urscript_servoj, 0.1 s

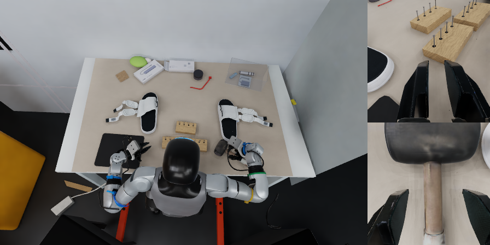R joints -4 -69 -7 -13 9 36 76, 222 -249 35, 21 42 -89, 89 -46 -1, 57. L joints 29 39 24 -23 -30 0 -58, 196 184 80, 64 -72 -28, -77 -63 -12, 16. Camera -175 -16 1037, 48 3 -88, 10 -99 2
servoj([-0.0702, -1.1977, -0.1151, -0.2290, 0.1653, 0.6250, 1.3350]) # right
rq_move(79) # right
servoj([0.5131, 0.6838, 0.4275, -0.4039, -0.5216, -0.0005, -1.0078]) # left
rq_move(206) # left

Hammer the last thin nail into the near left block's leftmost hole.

servoj([-0.0655, -1.3043, -0.2142, -0.2734, 0.2580, 0.6933, 1.3989]) # right
rq_move(76) # right
rq_move(205) # left
